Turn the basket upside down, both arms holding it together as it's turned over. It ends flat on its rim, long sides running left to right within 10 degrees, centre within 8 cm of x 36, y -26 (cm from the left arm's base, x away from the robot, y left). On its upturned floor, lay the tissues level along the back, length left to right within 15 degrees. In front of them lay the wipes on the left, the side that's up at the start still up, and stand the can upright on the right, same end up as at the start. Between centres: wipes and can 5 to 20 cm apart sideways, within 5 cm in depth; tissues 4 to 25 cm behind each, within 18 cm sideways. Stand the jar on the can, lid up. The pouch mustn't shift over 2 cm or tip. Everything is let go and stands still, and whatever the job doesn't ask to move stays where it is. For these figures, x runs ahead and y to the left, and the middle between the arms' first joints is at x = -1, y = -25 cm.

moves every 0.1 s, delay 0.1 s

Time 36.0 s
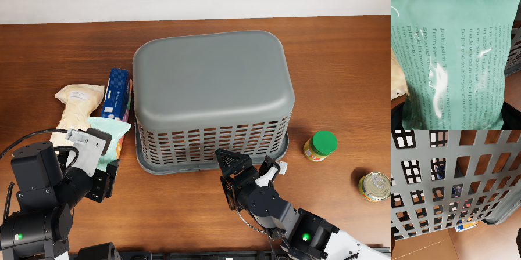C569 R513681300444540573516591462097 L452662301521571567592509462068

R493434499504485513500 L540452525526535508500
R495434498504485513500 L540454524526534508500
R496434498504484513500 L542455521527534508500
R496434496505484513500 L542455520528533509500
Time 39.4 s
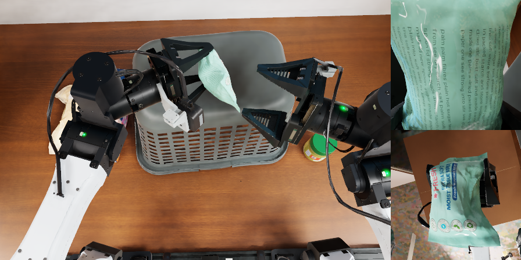C569 R520615311406500535489595472097 L507617328591500542509598481068

R472504514
R469506519498503499500
R472506519498504499500
R476504518499505499500
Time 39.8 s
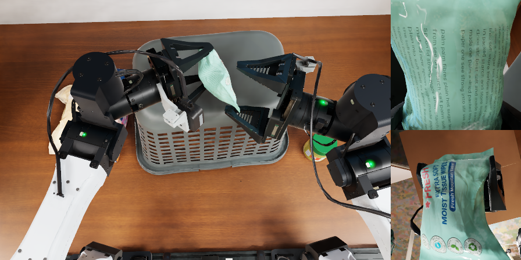C569 R512615313405500532490595472097 L507617328591500542509598481068

R482503515500505499500
R485503513500504499500
R490503510500503499500
R494503508
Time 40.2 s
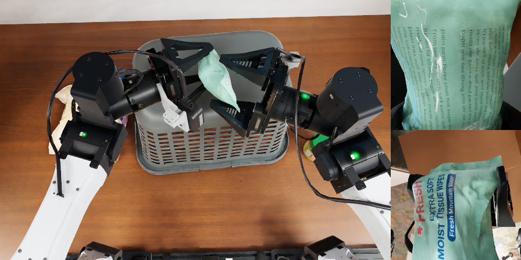C569 R507616316406500534490595471097 L507617328591500542509598481068

R495503506500502499495
R495503504500502499495
R495504504500502499490
R495505504500501499490
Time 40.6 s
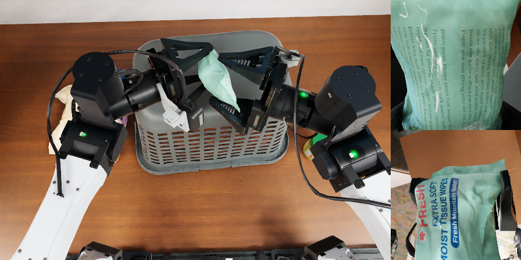C569 R506615317406500535489595471091 L507617328591500542509598481068

R497504504500501499490
R498503503500501499490
R499501501501500500490
R499500500501500500490
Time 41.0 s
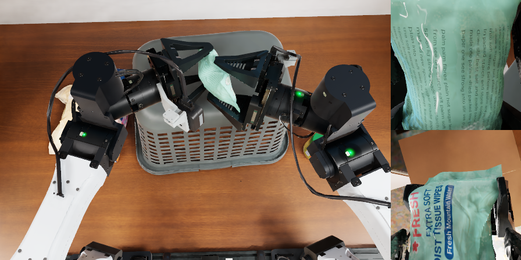C569 R505616318407501536490595471075 L507617328591500542509598481068

R500501500500500500490
R500502500499500500490
R500501500499500500490
R500502500499500500490
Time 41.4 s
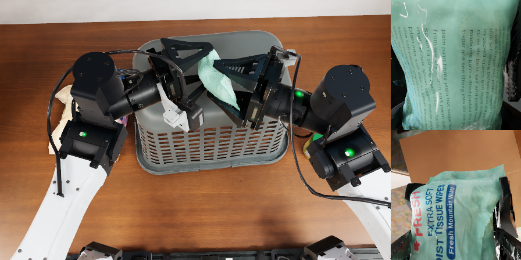C569 R505616318407500536490595472060 L507617328591500542509598481068

R500501499499500500490
R500501499499500500490
R500501499499499500490
R500502499499499500490
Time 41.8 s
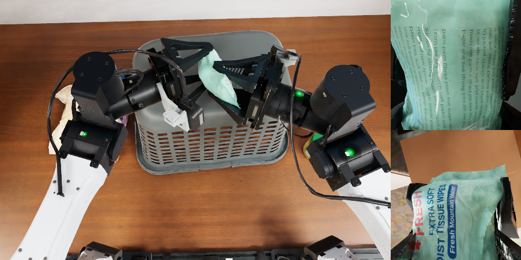C569 R505616318407500536489595472054 L507617328591500542509598480068

R500502499500499500495
R500502499500499500495
R500502499500499500495
R500502499500499500505
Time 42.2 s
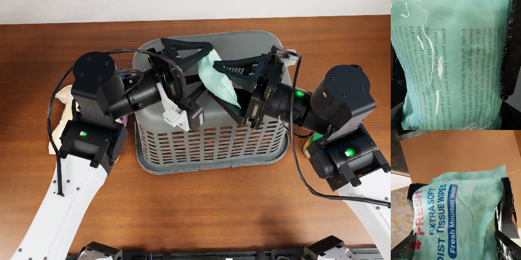C569 R505616318407500537489595472054 L507617328591500542509598480068

R500502499
R500502499
R500502499
R500502499
R499502499
R499502499
R499502499
R499502499
R499502499
R499502499
R499502499
R499502499 L500500499500500500525
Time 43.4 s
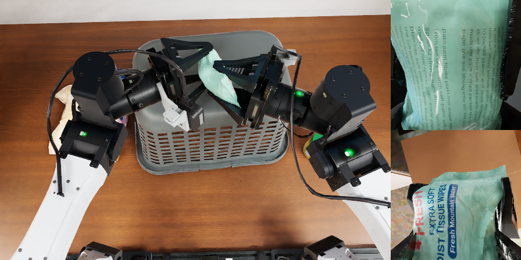C569 R505616318407500537489595472054 L507617328590500543509598481068

R499502499 L500500499500500500525
L500500500500500500514
R502498503500503500500
R502498504500504500500
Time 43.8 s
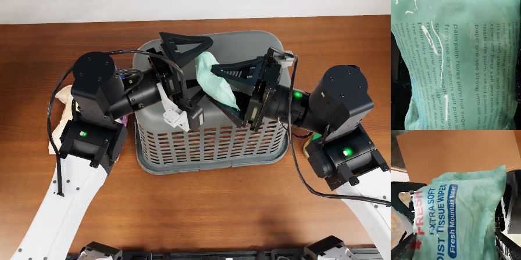C569 R505617317406500533490595471053 L507617328591500542509598481092

R502498504500504500500
R502497503501503500500 L489500495
R502497503501503500500 L479500490
R502497502 L470502486498499500500
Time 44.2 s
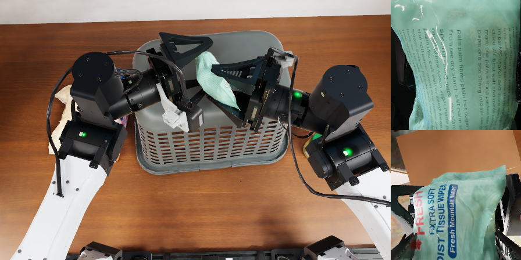C569 R505617317406501534490595471053 L506617327591500542508598482092

R502497502 L465504486497498500500
R502497501 L454512492490494497500
R501495499 L446524498482492495500
R498497499506497496500 L435538508472488491500
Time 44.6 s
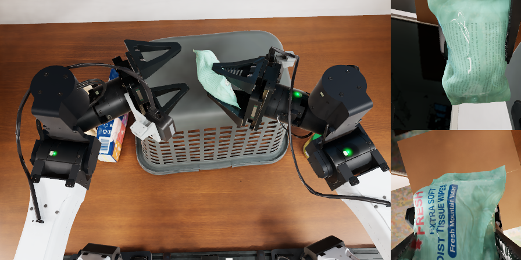C569 R505618318407501536490595470053 L489615323587499549512597481092

R496498499511495492500 L431543513468486488500
R492497500521491487500 L431549514466484484500
R489499500527487483500 L433553514467482482500
R487502500533483480500 L438562511467479478500
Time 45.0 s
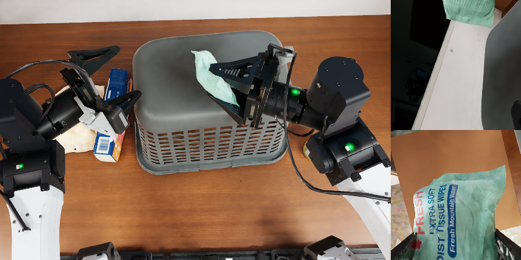C569 R504620319406511533504598479053 L465626328574506566530586459092

R486501499537481480500 L441569509467476476500
R486500499541479482500 L451578504467473474500
R487500500542477483500 L457580500469470474500
R487502499542476483500 L466585495470468474495
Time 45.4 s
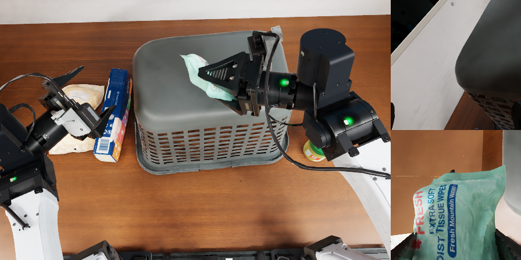C569 R502623321406524524526596505053 L450645330560513579555565448092

R486503500543475483500 L469589492470465473495
R486503500543475484500 L473591488470464472490
R487504502543475485500 L475591486471463473490
R489507505542475485500 L480584483474465475494
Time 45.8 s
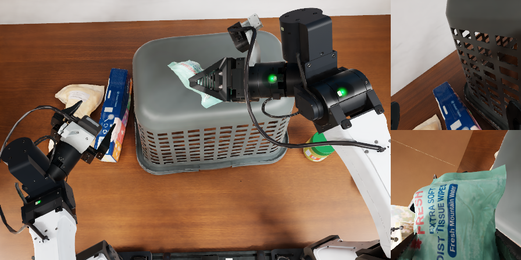C569 R499627321409539514541581543053 L443671326537524590583534456082

R490510508541476484500 L483578481477467477500
R491513510541476483500 L487565481481472481500
R492516511540475483500 L489557482483475483500
R493518512537475483500 L491539487488482489500
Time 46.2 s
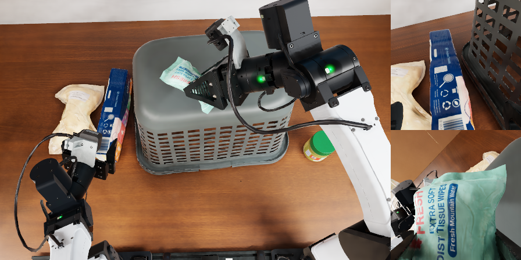C569 R498631323415552509540552576053 L439692321517538591597509478079

R494521513534475483500 L494526491491489493500
R494523512529477485500 L496518493494493496500
R494523511525478486500 L499516494495496497500
R495521509520481489500 L501516494495498497500
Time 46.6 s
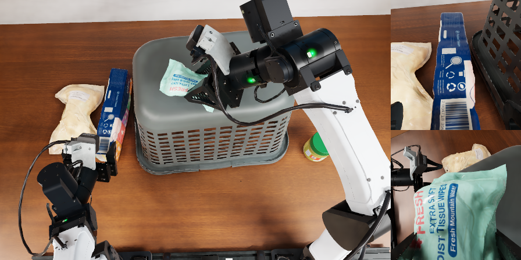C569 R497638326425566508527519594053 L437696320509541591599502489079

R495518508516483491500 L502516494496498498500
R495511504509489495500 L502513495496499498500
R494506502505493498500 L501508497
R494502500502496500500 L500504498
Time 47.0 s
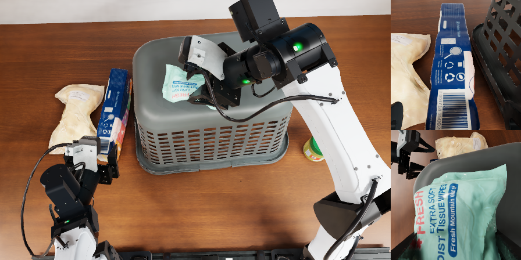C569 R498643328431572509515502599053 L437699318509544589600500490079

R494501499500497501500 L500503499
R494500499499497502500 L500502499
R493500499498498502500
R494501499498498502500
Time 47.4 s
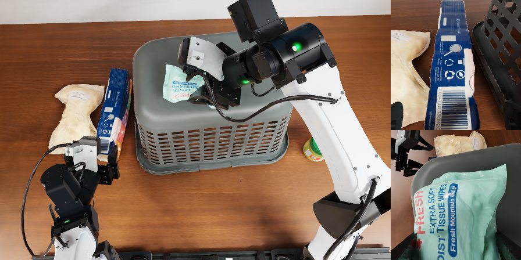C569 R497643329432573510513499599053 L437700318509545589600500490079

R495501498498498502500
R497499497
R498499498
R498499498
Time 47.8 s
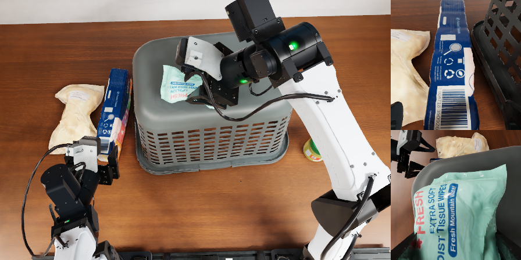C569 R496644329431572508512500599053 L437700318509545589600500490079

hold
hold
hold
hold
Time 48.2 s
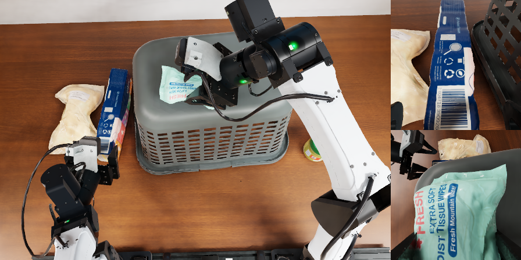C569 R496643328430571507511501599053 L437700318509545589600500490079

R500507501
R500514502
R501518500
R503516497
R504506495
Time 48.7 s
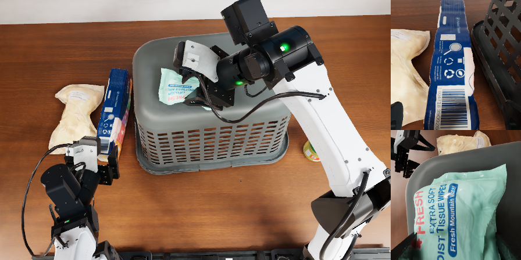C569 R495649330431572506511502599053 L437700318509545589600500490079

R506503494
R506503495500501499540
R505503496500501498540
R505502497500501499523
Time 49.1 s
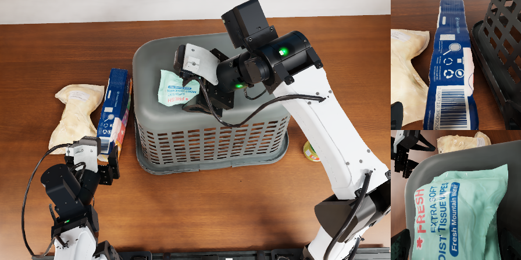C569 R495650329430571506510501599082 L437700318509545589600499490079

R505501497
R505501497
R505501497
R505499497
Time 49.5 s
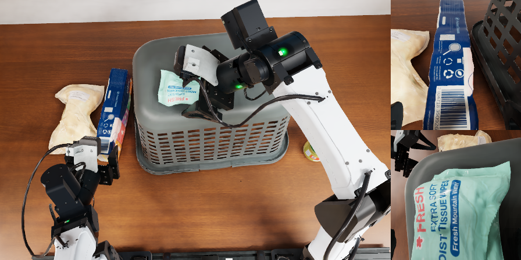C569 R495651329430571506510502599095 L437700318509545589599499490079

R504497499
R503496500
R502498501
R501501501
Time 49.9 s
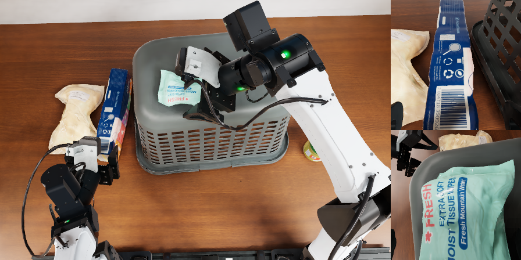C569 R496650328430571506510502599095 L437700318509545589599499490079

R501502502
R501502502
hold
hold
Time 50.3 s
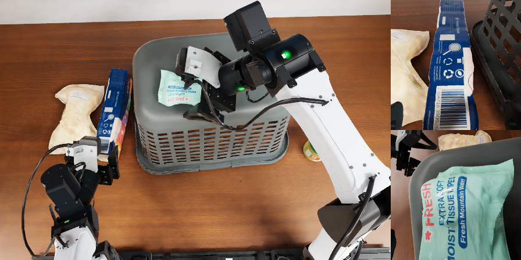C569 R496650328430571506511501599095 L437700318509545589599499490079

R508493499
R516484499
R523476499
R525468503504501502500
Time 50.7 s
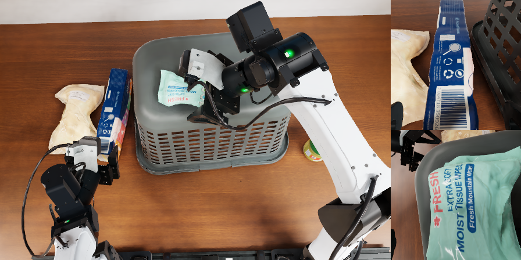C569 R499649326432573505511504599095 L437700318509545589599499490079

R537473499503505503500
R548476494503509504500
R565483486502515505500
R574490479501519505500
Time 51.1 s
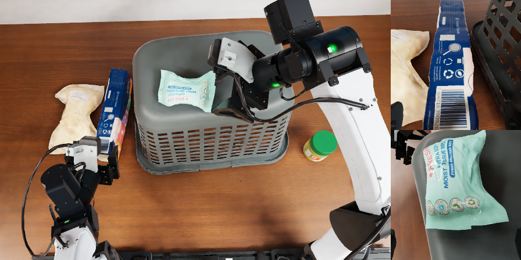C569 R517642326433573515523501597095 L437700318509545589599499490079

R576502479501523504500
R575510481501524503500
R572522481499526503500
R570529483499527502500
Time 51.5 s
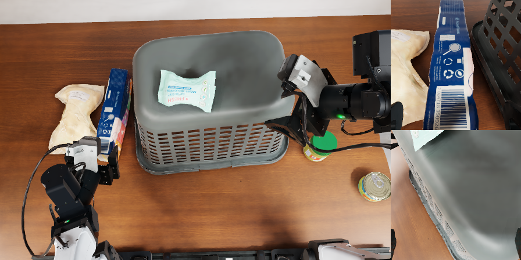C569 R542643319439572534549500587095 L437700318509545589599499490079

R566537482498528502500
R564541483497529502500
R561547482496530502500
R559550483496530501500
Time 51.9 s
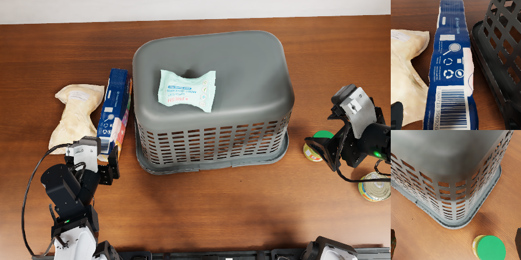C569 R566656312456572553577500564095 L437700318509545589599499490079

R557555481495530501500
R557557480493531501500
R556560477492532501500
R556561475492532502500
